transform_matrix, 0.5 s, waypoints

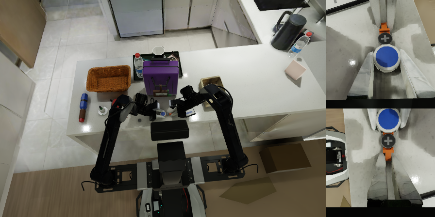R 356 -59 13, 6 63 -78, 100 -6 2, 8. L 360 4 10, -7 -87 -49, -100 8 -1, 36. Camera -141 27 1065, 46 -3 -89, -10 -100 -2
right matrix: 0.030 0.998 0.056 0.356 0.775 -0.059 0.629 -0.059 0.631 0.024 -0.775 0.013; gripper: 0.008
left matrix: -0.050 -0.996 -0.068 0.360 -0.487 0.084 -0.869 0.004 0.872 -0.010 -0.490 0.010; gripper: 0.036

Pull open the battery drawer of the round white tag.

right matrix: 0.036 0.998 0.058 0.356 0.781 -0.064 0.621 -0.063 0.623 0.023 -0.782 0.014; gripper: 0.036
left matrix: -0.041 -0.997 -0.067 0.359 -0.494 0.079 -0.866 0.007 0.869 -0.002 -0.495 0.008; gripper: 0.000
